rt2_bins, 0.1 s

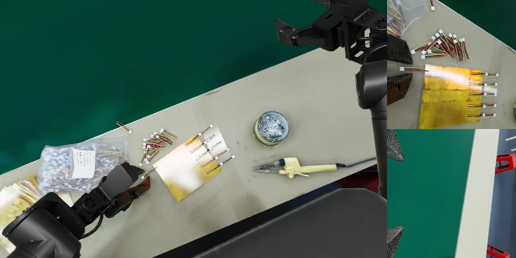R 475 -328 218, 76 23 -61, 27 -96 -1, 95. L 265 127 15, 18 -52 -83, -95 -32 0, 16. Camera 176 22 995, 16 -6 -99, -38 -93 0

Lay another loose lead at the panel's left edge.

0 128 128 128 128 128 128 0 128 128 129 128 128 128 210
